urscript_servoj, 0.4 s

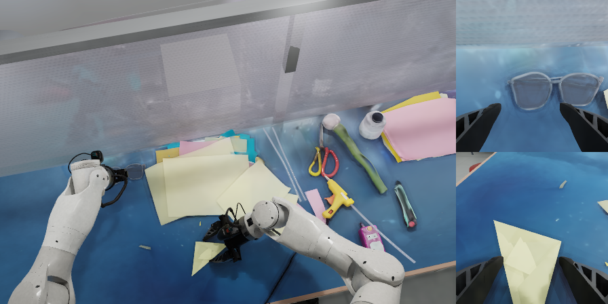R joints -42 -58 10 -83 24 5 52, 308 76 9, -27 74 -61, 94 34 0, 67. L joints 52 -35 -53 -78 -97 56 41, 526 412 60, 43 8 -90, 19 -98 0, 70. Camera 39 -9 1200, 46 3 -89, 2 -100 -2
servoj([-0.7318, -1.0189, 0.1724, -1.4522, 0.4172, 0.0830, 0.9140]) # right
rq_move(48) # right
servoj([0.9131, -0.6164, -0.9171, -1.3613, -1.6956, 0.9808, 0.7118]) # left
rq_move(39) # left

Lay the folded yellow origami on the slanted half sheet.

servoj([-0.7318, -1.0216, 0.1724, -1.4506, 0.4164, 0.0828, 0.9148]) # right
rq_move(80) # right
servoj([0.7790, -0.6863, -0.7034, -1.1381, -1.5518, 0.9014, 0.4918]) # left
rq_move(37) # left
